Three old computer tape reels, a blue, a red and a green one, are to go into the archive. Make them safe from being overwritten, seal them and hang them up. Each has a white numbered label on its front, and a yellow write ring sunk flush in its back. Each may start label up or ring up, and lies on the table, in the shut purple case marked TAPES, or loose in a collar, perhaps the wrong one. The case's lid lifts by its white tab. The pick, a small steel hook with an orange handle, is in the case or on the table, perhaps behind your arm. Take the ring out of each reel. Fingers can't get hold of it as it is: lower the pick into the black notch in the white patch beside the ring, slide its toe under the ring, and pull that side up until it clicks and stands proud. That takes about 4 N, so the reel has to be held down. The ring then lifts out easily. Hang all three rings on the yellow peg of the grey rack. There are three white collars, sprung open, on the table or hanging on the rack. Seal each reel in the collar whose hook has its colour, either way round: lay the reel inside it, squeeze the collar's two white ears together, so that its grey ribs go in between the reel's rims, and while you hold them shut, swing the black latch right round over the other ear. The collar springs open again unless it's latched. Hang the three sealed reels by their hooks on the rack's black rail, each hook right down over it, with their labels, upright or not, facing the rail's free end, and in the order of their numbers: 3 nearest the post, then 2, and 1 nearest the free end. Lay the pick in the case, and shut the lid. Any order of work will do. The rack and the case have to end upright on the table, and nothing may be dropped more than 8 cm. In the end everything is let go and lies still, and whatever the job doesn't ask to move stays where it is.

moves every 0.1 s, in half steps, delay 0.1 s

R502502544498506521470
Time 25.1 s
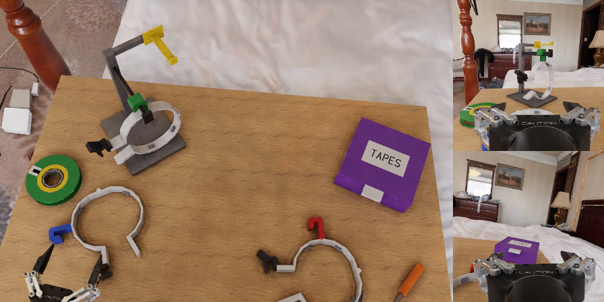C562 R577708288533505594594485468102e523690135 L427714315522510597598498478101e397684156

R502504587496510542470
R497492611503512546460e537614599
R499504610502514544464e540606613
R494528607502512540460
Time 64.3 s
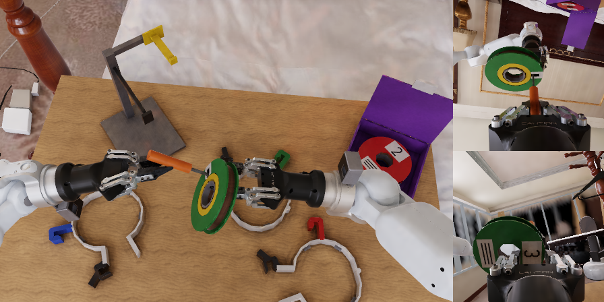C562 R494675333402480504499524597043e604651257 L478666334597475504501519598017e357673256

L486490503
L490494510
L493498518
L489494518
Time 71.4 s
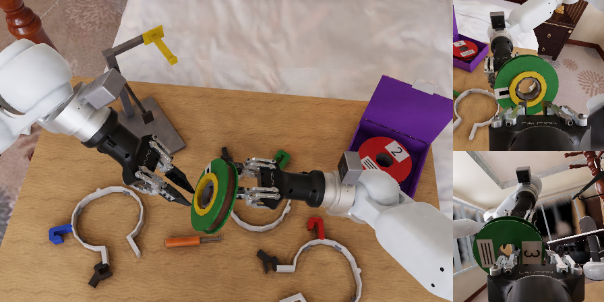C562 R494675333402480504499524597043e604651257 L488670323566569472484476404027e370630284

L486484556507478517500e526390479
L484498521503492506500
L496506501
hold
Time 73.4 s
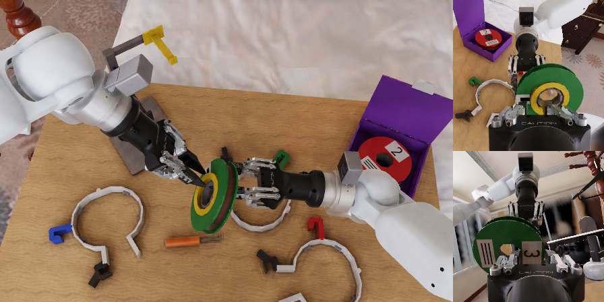C562 R494675333402480504499524597043e604651257 L492672330560578484500479402022e381599282

L498500502500500502484
L500500500500500500490
L500500500500500500490
L500500502500500500490
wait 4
L486492503
L474484503
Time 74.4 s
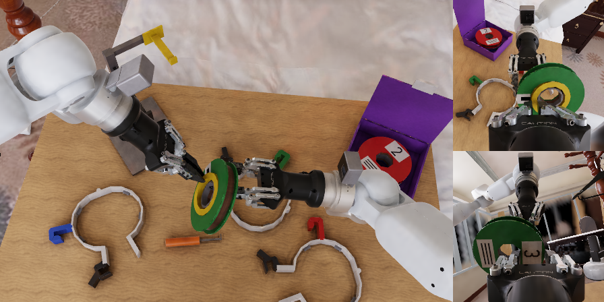C562 R494675333402480504499524597043e604651257 L492672331560578484500480402011e381598281

L460464493499504492490e482482471
L454448484495510485490e475486466
R517508491509496472490 L483442465488518468490
R535518481516492446490 L518444444481526453490
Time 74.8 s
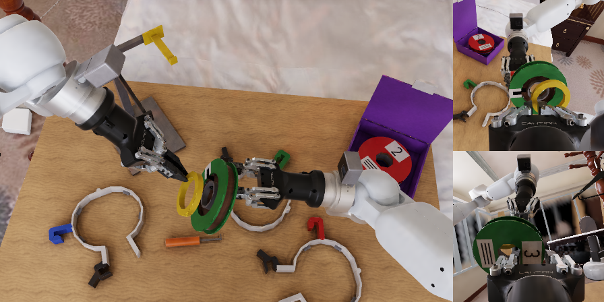C562 R494677332401484503499524597043e605649256 L485664327566572477491477403011e378598277

R544502486525492438490 L534450441475524446490
R537508483527492438490 L538448452473520446490
R533510482532492441490e518440466 L534450467472514446490
R532512484534490445490e516454464 L534450475469510445490e497582537
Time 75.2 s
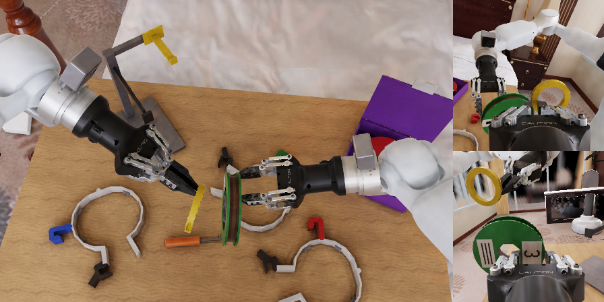C562 R503682329404529499501507600043e609633250 L492652315581536454464469412011e374609281

R526508485539488448490 L529454490467506445490e499592537
R524510487541486449490 L527452503465502446490
R524512487544484453490 L522456520462498448490
R522518488546484453490 L520460529460496451490
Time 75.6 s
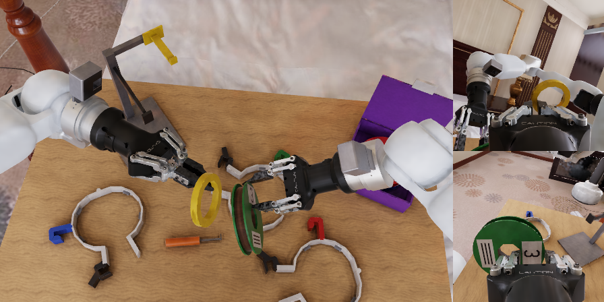C562 R509686327422563506491480597043e611623244 L498641314585490448448466421011e375626288

R520520488547480457490 L516470544459490453490e517604525
R516520487547476460490e511494471 L512472553459488453490e516614517
R514524489550474462490e513506471 L505478568455484454490
R508522490551472466490 L502484577455484458490
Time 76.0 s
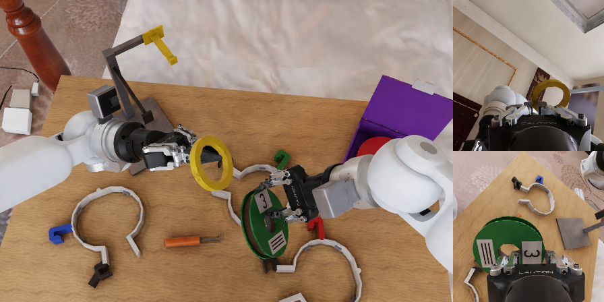C562 R515691327444580523467454582043e613619238 L500634324577447465441463428011e380645293

R508526490549468468490 L498500584454482460490
R509526492547466469490 L495508591452480462490e529618492
R507528495545462471490 L492522595453478464490e528628478
R505528495544458473490 L481524605450476463490
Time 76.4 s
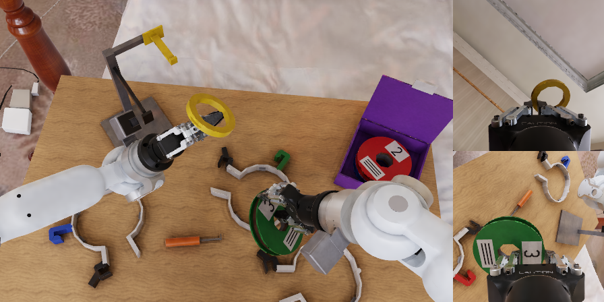C562 R518697327457580541438440551043e615620233 L500635342560420498439456433011e386663294

R507534497542456474490e514534477 L483536603451476469490
R506538497540454474490e512538479 L484548597452478472490e540604466
R500538500536452477490 L481560593452478474490e542612453
R500538502532450476490 L473566593452474472490
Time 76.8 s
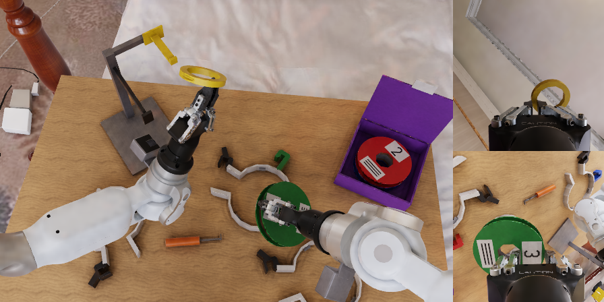C562 R520702328457574552418444512043e617625229 L497642361542415531440448439010e393681291

R505540505528448476490 L474570586455476476490
R508540511526448477490 L480576577455478480490e552580453
R509544515524448475490 L477586574454478482490e558586442
R503544516519444472490e489510539 L468590569453476478490
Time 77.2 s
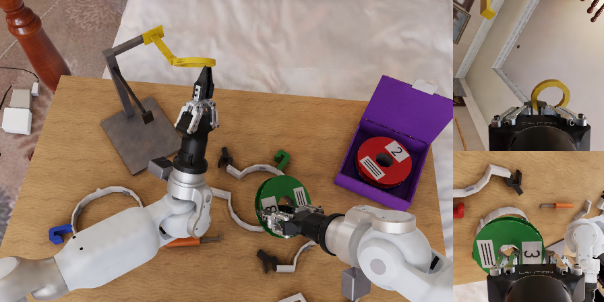C562 R520710329448570549415464462043e617628230 L492659380517428568440438449010e404699282

R502544520515444471490e482502554 L471592561456476482490
R501540524513444471490 L477596551458478483490e570558448
R501542524508444468490 L476604547456478484490e580560440
R503540528506444466490 L469608549454478484490
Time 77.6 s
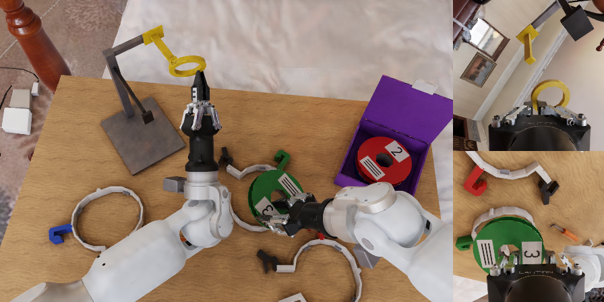C562 R520720331445577533435486426043e612627242 L487679392497453588440431460010e417711273

R500538531503444465490 L479560528474486491490
R498540533501446463490 L491514508493496497490e533520471
R494540534498448460490 L496502501e530522466
R495540536496448458490 L492508501
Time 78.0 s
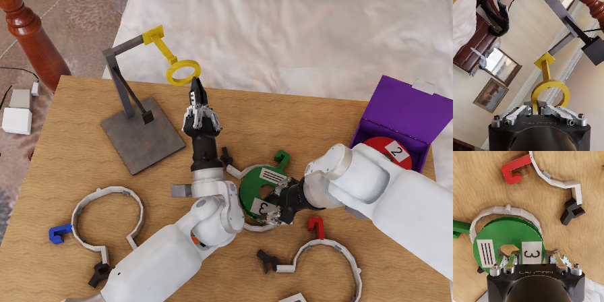C562 R520729335457590513469499405043e599621260 L485689396488467594440428467010e426716267

R497520527499470476490 L494500503
R503504518502494491490
R509500506 Le509504492
R503498504 Le509506492
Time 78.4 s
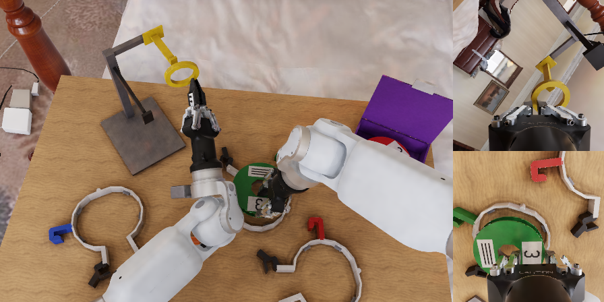C562 R519733339469595505486501401043e587617271 L484689397487468594439428467010e428718265

R503498504 L498504500
R503498504
hold
hold
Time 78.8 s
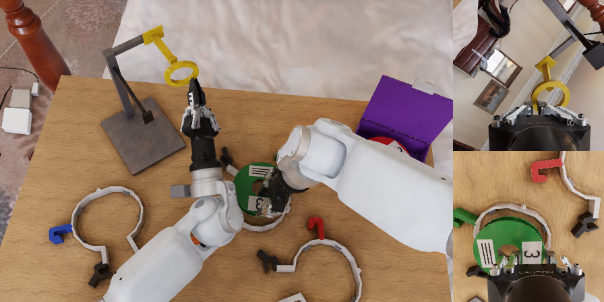C562 R519732339469595505486501401043e587617271 L484689397487468594439428467010e428718264

hold
hold
R500520500 L490502522506498489490
R500540500 L480504545512498477490
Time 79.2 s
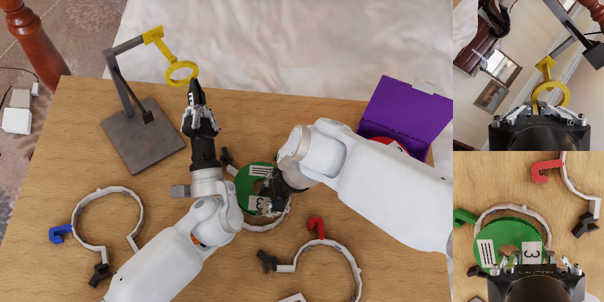C562 R519733340470595506486502401043e587617271 L484689397487467593438430466010e429718264

R499548494 L470510555506496487490e543494512
R499542494 L465510553e526494509
R498536498 L463508552
R497534496 L466504547
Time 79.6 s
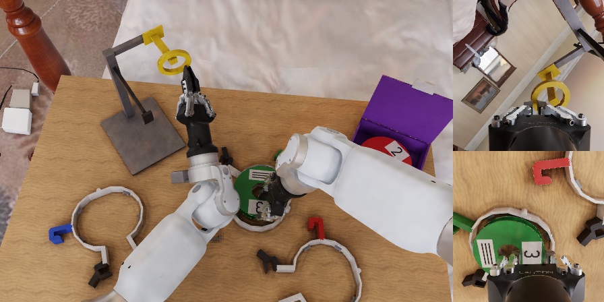C562 R520740340470595506486502401043e586621273 L479690407484464592432436463010e436717267

R499524494 L477500531
R499512496 L482504524e509496504
R498504498 L484506523e511496504
R498502498 L482508524
